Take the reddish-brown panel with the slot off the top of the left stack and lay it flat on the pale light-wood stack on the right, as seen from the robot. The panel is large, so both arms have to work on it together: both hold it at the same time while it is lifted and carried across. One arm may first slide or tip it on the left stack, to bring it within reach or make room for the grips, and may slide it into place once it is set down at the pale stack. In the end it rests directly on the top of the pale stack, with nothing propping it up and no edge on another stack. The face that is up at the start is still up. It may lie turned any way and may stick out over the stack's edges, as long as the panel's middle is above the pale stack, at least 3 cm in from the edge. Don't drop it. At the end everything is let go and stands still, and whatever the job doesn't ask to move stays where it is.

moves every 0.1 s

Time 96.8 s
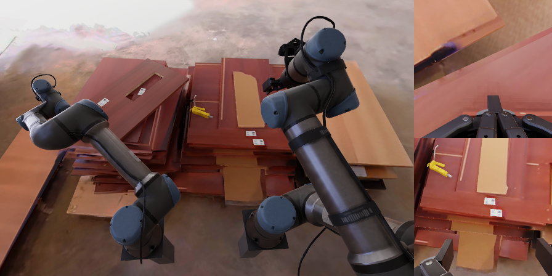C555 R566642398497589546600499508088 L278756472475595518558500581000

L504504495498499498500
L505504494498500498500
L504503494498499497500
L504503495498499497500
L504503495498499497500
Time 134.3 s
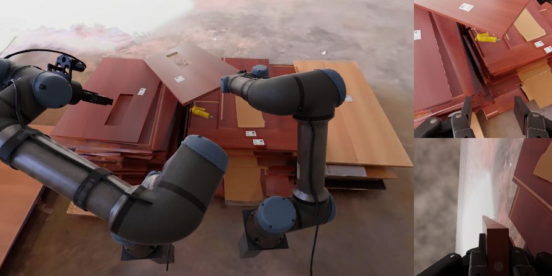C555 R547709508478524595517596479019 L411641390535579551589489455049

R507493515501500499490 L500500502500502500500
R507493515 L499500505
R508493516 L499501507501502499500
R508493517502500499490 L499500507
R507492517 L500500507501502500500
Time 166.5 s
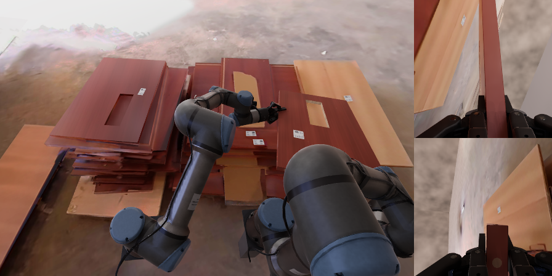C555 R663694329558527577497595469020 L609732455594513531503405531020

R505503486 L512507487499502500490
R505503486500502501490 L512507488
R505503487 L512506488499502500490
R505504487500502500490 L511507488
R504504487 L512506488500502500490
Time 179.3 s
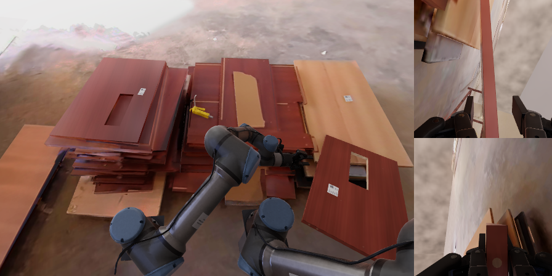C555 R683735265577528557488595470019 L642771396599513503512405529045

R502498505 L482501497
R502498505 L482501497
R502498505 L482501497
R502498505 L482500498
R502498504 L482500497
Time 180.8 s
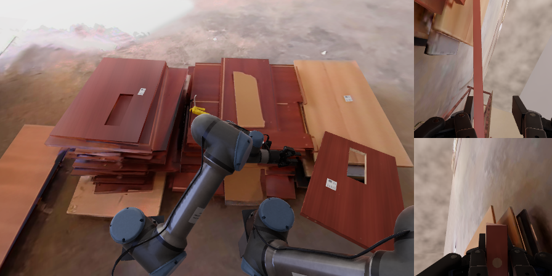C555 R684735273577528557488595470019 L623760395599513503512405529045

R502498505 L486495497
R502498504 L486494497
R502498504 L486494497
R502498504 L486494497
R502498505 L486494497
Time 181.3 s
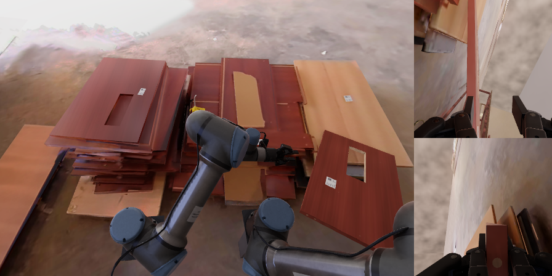C555 R684735275577528557488595470019 L618755395599513503512405528045

R502498505 L487494497
R502498505 L487495498
R502498504 L488494497
R502498504 L488494497
R502498504 L489492497
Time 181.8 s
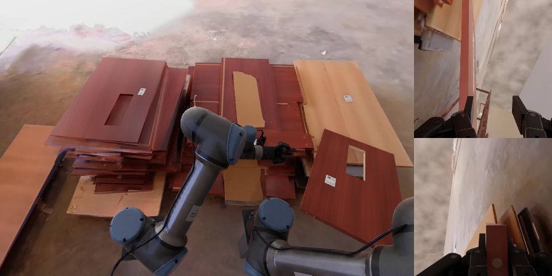C555 R684735277577528557488595470019 L613749395599513503512405528045

R502498505 L489492497
R502498505 L489492497
R502498505 L489492497
R502498504 L489492497
R502498504 L489493497
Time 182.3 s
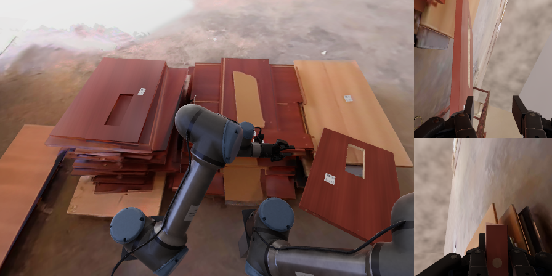C555 R684735280577528557488595470019 L609743395599513503512405528045

R502498504 L489493497
R502498505 L490492497
R502498505 L490491497
R502498505 L490491497
R503498504 L490492497
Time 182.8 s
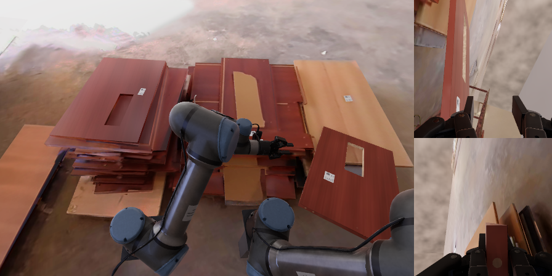C555 R684735283577528557488595470019 L605736395599513503512405528045

R503498504 L490492497
R502498504 L490492497
R502498505 L490492497
R502498504 L490492497
R503498504 L490492497
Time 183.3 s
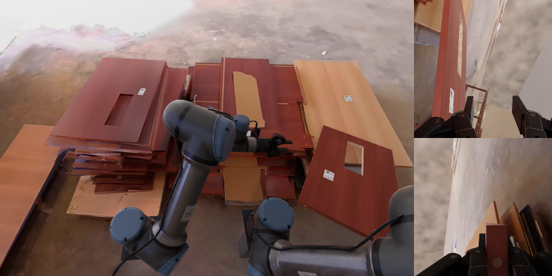C555 R685735285577528557488595470019 L602730395599513503512405528045

R502497504 L490491497
R502497505 L490491497
R502498505 L490491498
R503498505 L490492498
R503498505 L491492497
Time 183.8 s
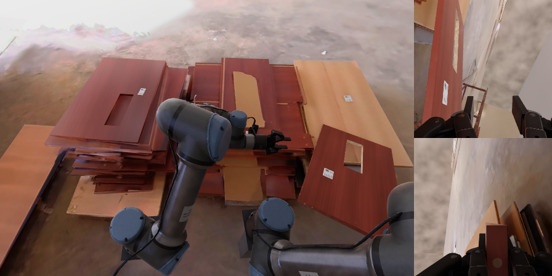C555 R685735287577528557488595470019 L598723395599513503512405528045

R502497504 L491492497
R502498504 L491492497
R502498504 L490492498
R503498505 L490492497
R502498505 L490491497
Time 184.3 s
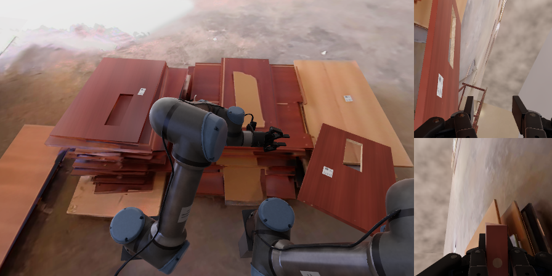C555 R685735289577528557488595470019 L595717395599513503512405528045

R502497505 L491491497
R502498504 L491491498
R503497504 L491492498
R503498504 L490492497
R502498505 L490492497
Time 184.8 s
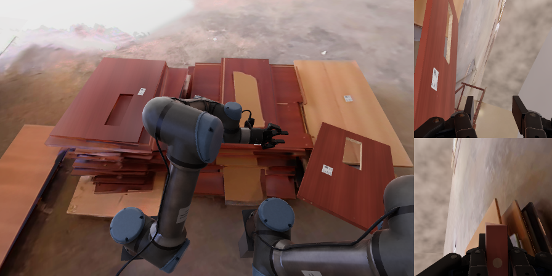C555 R685735292577528557488595470019 L592711395599513503512405528045

R502498505 L490492497
R502497505 L491491498
R503497504 L491491497
R503498504 L491491497
R503498504 L491492497
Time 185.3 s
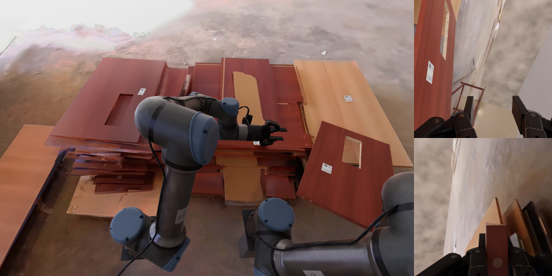C555 R685735295577528557488595470019 L588704394599513503512405528045

R503498505 L491492498
R503497505 L491492498
R503497505 L493497498
R502497504 L496502498
R502498504 L499506498
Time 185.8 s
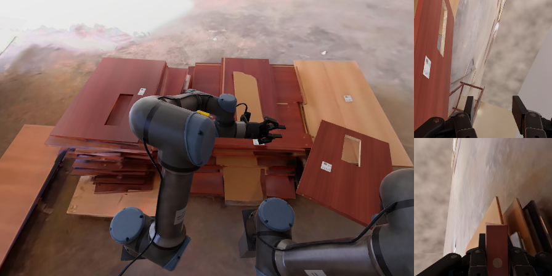C555 R685735297577528557488595470019 L586699394599514503512405528045

R502498504 L499506498
R503497505 L499505498
R503497505 L499505498
R503497505 L499505498
R503498505 L499505499
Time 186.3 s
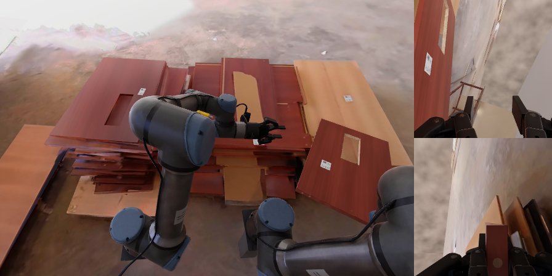C555 R686735299577528557488595470019 L585700394599514503512405529045

R503497505 L499505499
R503497505 L500504499
R502497504 L500504499
R503497504 L500504499
R503497504 L500504499
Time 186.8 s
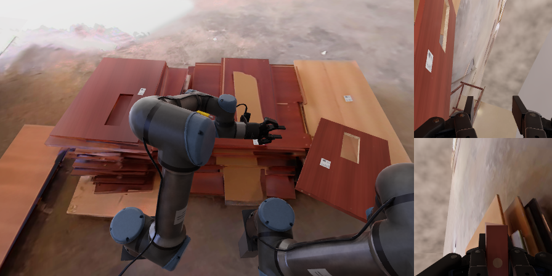C555 R686735302577528557488595470019 L585700394599514503512405529045

R503497505 L500504499
R502498505 L500502500
R503498505
R503497505
R503497505
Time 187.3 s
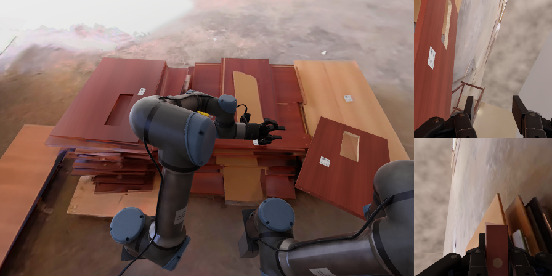C555 R686735304577528557488595470019 L585701394599514503513405529045

R503497505
R503497505
R503497505
R503497505
R503497504
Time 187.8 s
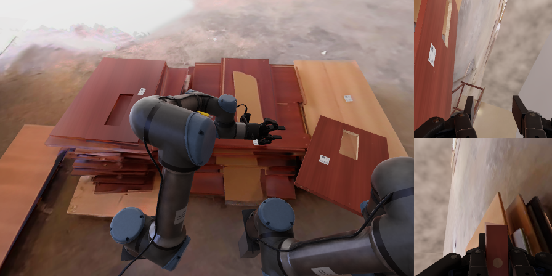C555 R686735307577528557488595470019 L585701394599514503513405529045

R503497504
R503497505
R503497505
R503497505
R503497504
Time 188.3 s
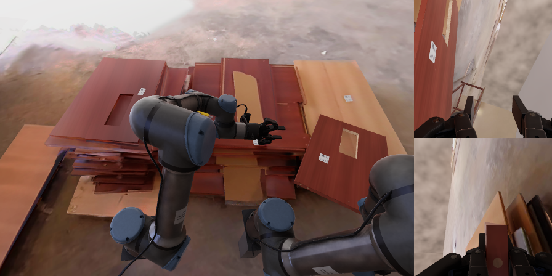C555 R686735309577528557488595470019 L585701394599514503513405529045

R503497505
R503497505
R503497505
R503497505
R503496505
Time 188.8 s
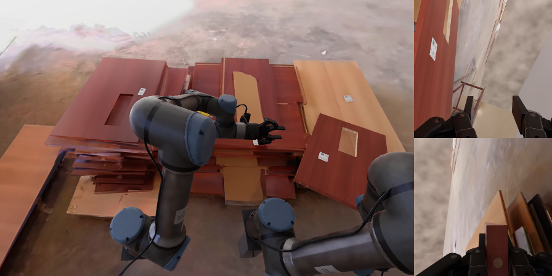C555 R686736312577528557488595470019 L585701394599514503513405529045

R503496505
R503497505
R503497505
R503497505
R503497505
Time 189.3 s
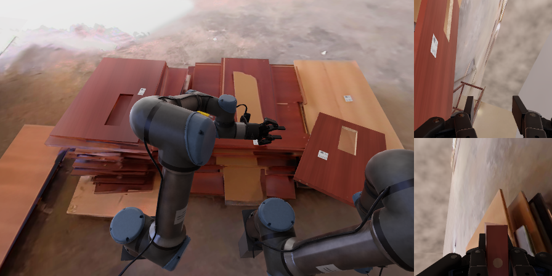C555 R687735314577528557488595470019 L585701394599514503513405529045

R503497505
R503497505
R503496505
R503496505
R503496503
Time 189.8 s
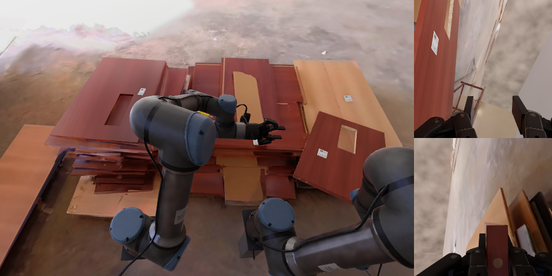C555 R687735317577528557488594470019 L585701394599514503513405529045

R503497503
R503497503
R503497503
R503497502
R503497502
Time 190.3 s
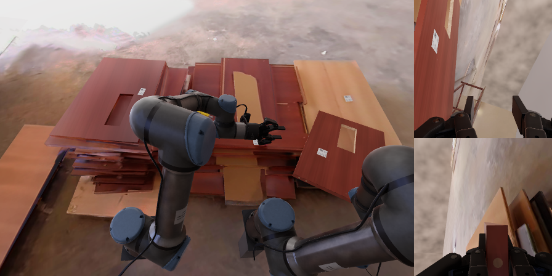C555 R687735318577528557488594470019 L585701394599514503513405529045

R503497503
R503496502
R503496502
R503496502
R503497503
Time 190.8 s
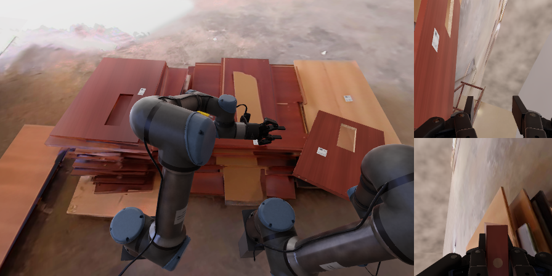C555 R687735319577528557488594470019 L585701394599514503513405529045

R503497503
R503497502
R503497501
R503496501
R503496502
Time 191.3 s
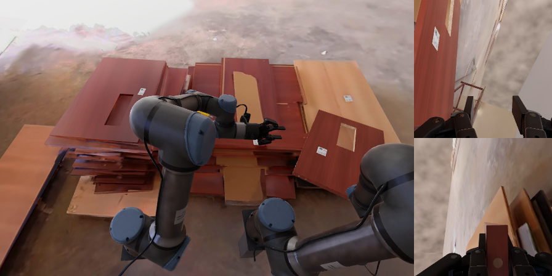C555 R687735320577528557488594470019 L585701394599514503513405529045

R503497503
R503497502
R503497500
R503497499
R503497499
R503497499
R503497499
R503497499
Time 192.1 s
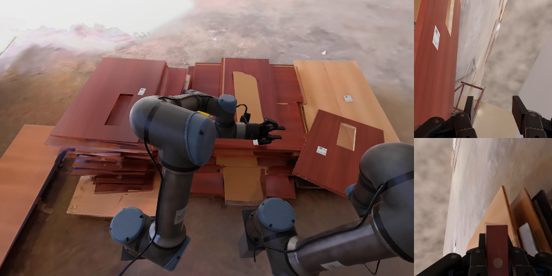C555 R687735321577528558488595470019 L585701394599514503513405529045

R502497499
R502498499
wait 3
R501500500
R501500501
R500500502
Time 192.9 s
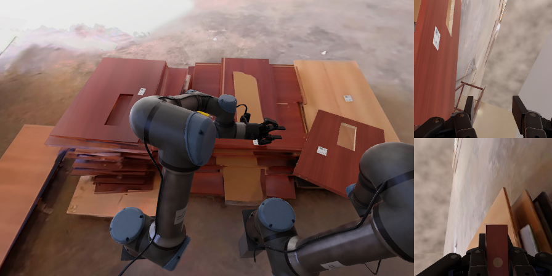C555 R688735321577527557489595470019 L585701394599514503513405529045

R499500503
R499500505
R499499506
R499500506
R499500506
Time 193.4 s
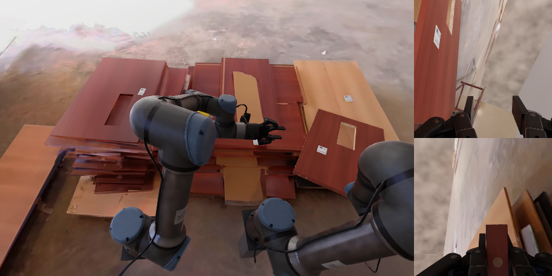C555 R688734322578527557489595470019 L585701394599514503513405529045

R499500507
R499500507
R499499507
R499500506
R498500507
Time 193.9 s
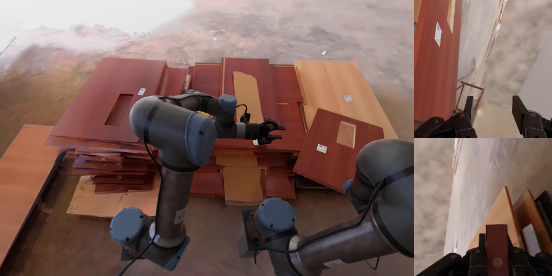C555 R688734325578527557489595470019 L585701394599514503513405529045

R498501507
R499500507
R499500507
R499500507
R499500507
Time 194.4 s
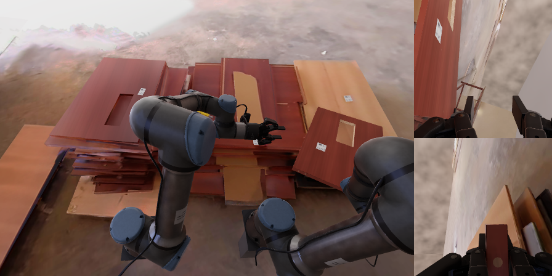C555 R688734327578527557489595470019 L585701394599514503513405529045

R499500506
R499500506
R499500507
R499500507
R499500507
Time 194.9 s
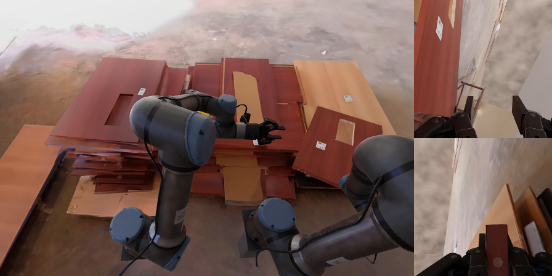C555 R689734330578527557489595470019 L585701394599514503513405529045

R499501507
R499500507
R499501507
R499501506
R499501507
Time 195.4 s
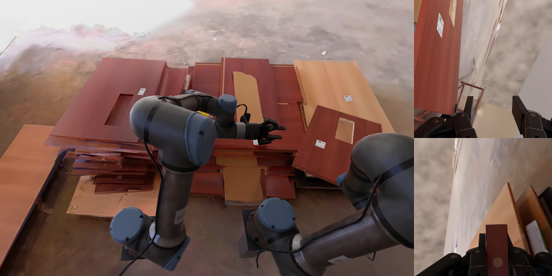C555 R689734332578527557489595470019 L585701394599514503513405529045

R499501506
R499501507
R499501506
R499501507
R499501505
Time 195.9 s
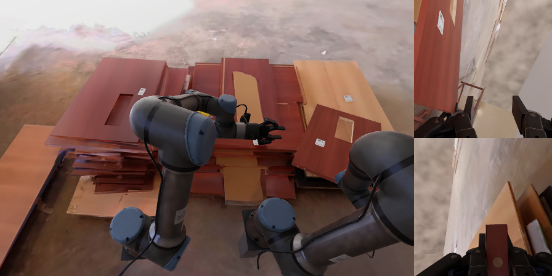C555 R689734334578527557489595470019 L585701394599514503513405529045

R500501504500499500490
R501501501
R503501501
R504502500500498500490
R506503500
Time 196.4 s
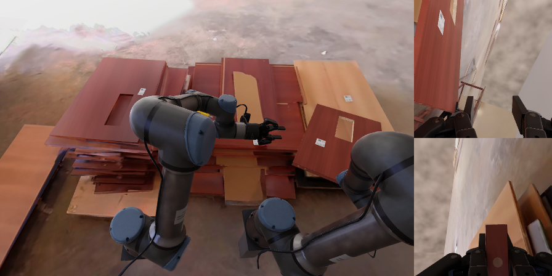C555 R691734335577527558490595470019 L585701394599514503513405529045

R508504500500498500490
R509505500500498500490
R511505499
R512506499501497500490
R514507499501497500490
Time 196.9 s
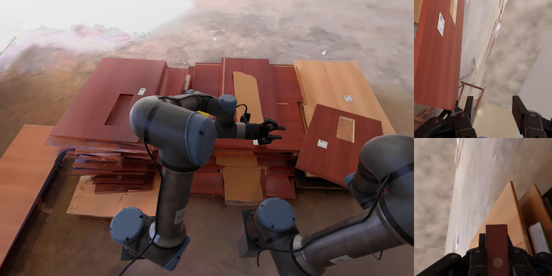C555 R695735334576526560491595470019 L585701394599514503513405529045

R515507499501497500490
R515506500501497500490
R514506499
R514507499501497501490
R510505500
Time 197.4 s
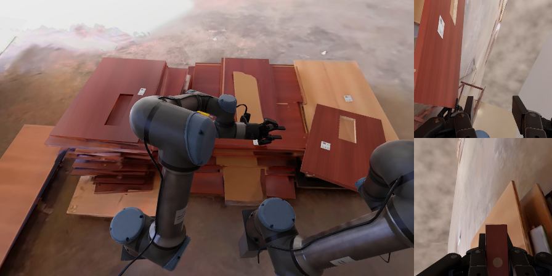C555 R703738333573525564492595471019 L585701394599514503513405529045

R510506500500498500490
R510507500500498500490
R513509499501497500490
R513509499501497500490
R513509499
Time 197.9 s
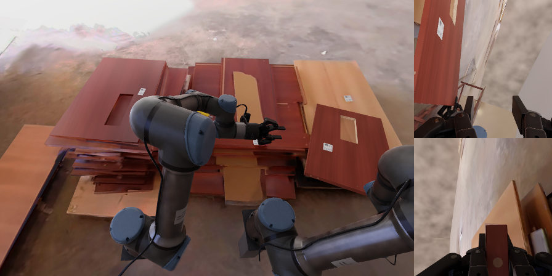C555 R708740333571524566494596472019 L585701394599514503513405529045

R514508500501498500490
R513508500501497500490
R513508500501497500490
R508507500
R508508500501498501490
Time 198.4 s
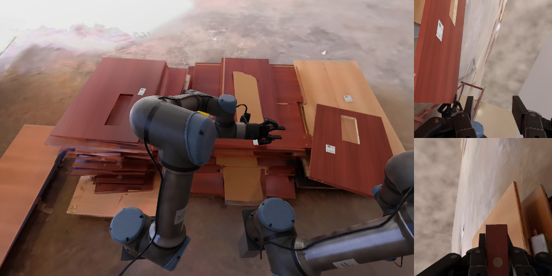C555 R715743332569523568495596473019 L585701394599514503513405529045

R509509500
R512511500502497500490
R511511499
R512511500502497500490
R512510500
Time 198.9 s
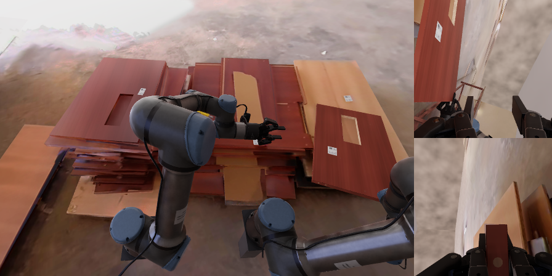C555 R720747332567521571497597475019 L585701394599514503513405529045

R512511500501497500490
R511511499501498500490
R508508500
R507509500501499501490
R508510500502498500490
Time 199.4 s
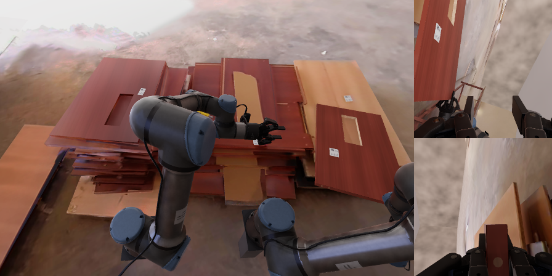C555 R725751331566519573498597476019 L585701394599514503513405529045

R510514499502498500490
R509514499502498500490
R510513500502498501490
R510513500502498500490
R510513500502498500490
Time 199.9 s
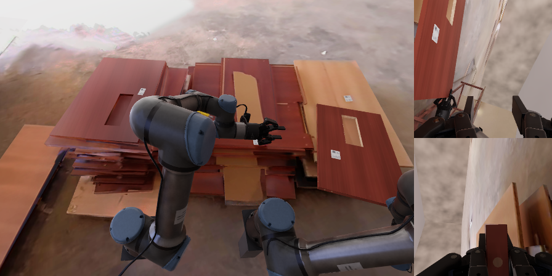C555 R730756331564517575498598479019 L585701394599514503513405529045

R509514500502498500490
R506509500
R505510500
R505511500501498500490
R508516500502498500490
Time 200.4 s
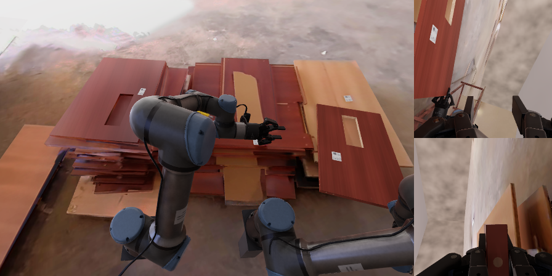C555 R734760331562515577499598481019 L585701394599514503513405529045

R507516500503498500490
R507516500
R507515500502498500490
R507515500
R506515500502498500490
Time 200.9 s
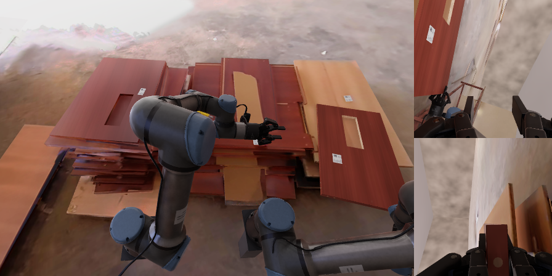C555 R738767330560512579500599485019 L585701394599514503513405529045

R504511500
R503512500502499500490
R503513500502499500490
R504517499503499500490
R504517500503499500490
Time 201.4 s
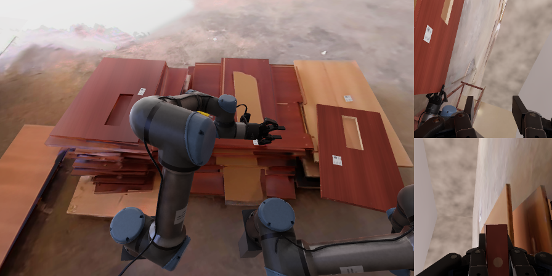C555 R740773330560509580501599488019 L585701394599514503513405529045

R504517500
R504517500502499500490
R504517500502498500490
R503517500503498501490
R502512500
